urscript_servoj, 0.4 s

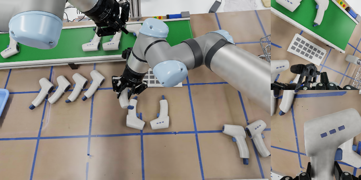R joints 111 -71 96 -108 -64 17, 440 61 169, -28 39 -88, -3 -92 -40, 40. L joints -100 -99 -83 -71 69 -43, 579 32 385, 20 -41 -89, 45 -77 45, 1. Camera 178 -13 815, 40 4 -91, -3 -100 -5
servoj([1.9288, -1.2336, 1.6789, -1.8917, -1.1094, 0.2904]) # right
rq_move(138) # right
servoj([-1.7515, -1.7329, -1.4475, -1.2386, 1.1957, -0.7587]) # left
rq_move(253) # left

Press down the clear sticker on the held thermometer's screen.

servoj([1.5876, -1.2094, 1.4667, -1.1219, -0.7589, -0.7149]) # right
rq_move(254) # right
servoj([-1.8223, -1.6562, -1.6470, -1.0904, 1.2174, -0.8308]) # left
rq_move(254) # left
